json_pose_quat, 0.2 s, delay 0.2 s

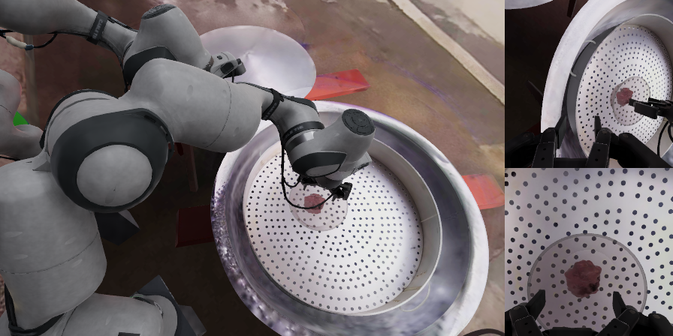R 597 -346 142, 0 0 -100, 43 -90 0, 89. L 496 -86 285, 22 -39 -89, 44 -77 45, 41. Camera 227 -464 902, 31 37 -88, 77 -64 0
{"right": {"position": [0.597, -0.346, 0.142], "rotation": [0.000, 0.976, 0.219, -0.002], "gripper": 0.089}, "left": {"position": [0.496, -0.086, 0.285], "rotation": [0.225, 0.940, 0.251, 0.058], "gripper": 0.041}}

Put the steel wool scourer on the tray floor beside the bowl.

{"right": {"position": [0.594, -0.346, 0.107], "rotation": [-0.001, 0.976, 0.219, -0.001]}, "left": {"gripper": 0.040}}
